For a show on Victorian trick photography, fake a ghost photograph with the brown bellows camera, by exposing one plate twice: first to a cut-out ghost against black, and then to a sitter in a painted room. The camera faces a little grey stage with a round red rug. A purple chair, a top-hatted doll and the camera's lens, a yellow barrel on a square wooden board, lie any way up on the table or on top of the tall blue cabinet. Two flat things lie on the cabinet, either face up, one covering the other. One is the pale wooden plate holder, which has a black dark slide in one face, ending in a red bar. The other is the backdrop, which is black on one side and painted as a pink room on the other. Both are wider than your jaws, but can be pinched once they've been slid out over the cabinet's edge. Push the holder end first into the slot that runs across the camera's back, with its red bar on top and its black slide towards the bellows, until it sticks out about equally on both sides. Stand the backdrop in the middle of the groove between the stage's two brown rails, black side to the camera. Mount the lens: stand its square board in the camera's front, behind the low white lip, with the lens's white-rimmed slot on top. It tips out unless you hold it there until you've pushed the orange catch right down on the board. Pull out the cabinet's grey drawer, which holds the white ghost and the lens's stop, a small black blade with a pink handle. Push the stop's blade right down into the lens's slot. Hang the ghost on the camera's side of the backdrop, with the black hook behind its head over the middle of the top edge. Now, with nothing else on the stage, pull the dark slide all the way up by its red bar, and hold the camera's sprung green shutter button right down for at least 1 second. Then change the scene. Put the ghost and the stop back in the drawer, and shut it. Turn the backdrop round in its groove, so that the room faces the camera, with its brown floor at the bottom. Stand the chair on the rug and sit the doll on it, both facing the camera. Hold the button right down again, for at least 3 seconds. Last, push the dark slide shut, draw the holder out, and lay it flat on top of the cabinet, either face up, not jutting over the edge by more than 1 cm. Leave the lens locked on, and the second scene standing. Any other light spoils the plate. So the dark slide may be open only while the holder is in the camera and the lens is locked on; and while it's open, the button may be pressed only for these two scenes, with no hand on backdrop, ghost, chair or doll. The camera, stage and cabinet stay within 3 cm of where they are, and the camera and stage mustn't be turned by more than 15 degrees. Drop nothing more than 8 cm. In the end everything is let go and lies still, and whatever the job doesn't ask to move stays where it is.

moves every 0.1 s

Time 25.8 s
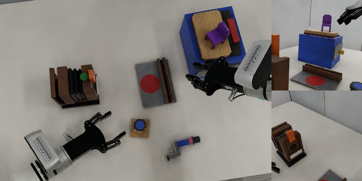C575 R532685313435565539555505583029e571655237 L486717286580522555558493419060e436654219

R518475522500518494500
R519478522499518495500
R515479521499517497500
R519482523498517497500e513494514
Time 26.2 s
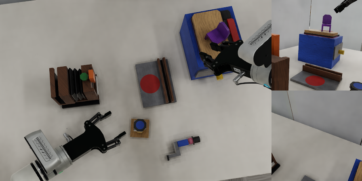C575 R539676322451570552575504566029e571654240 L486717286580522555558493419060e436654219

R521486522497516497500e520492516
R520490517499510496500
R517496513498505496500
R514500510497503496500
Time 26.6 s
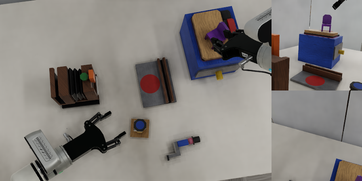C575 R546674328461574555584503555029e577651246 L486717286580522555558493419060e436654219

R515500511497503496500e519490512
R512500509498502497500e520491510
R512499508499501497500
R509500505
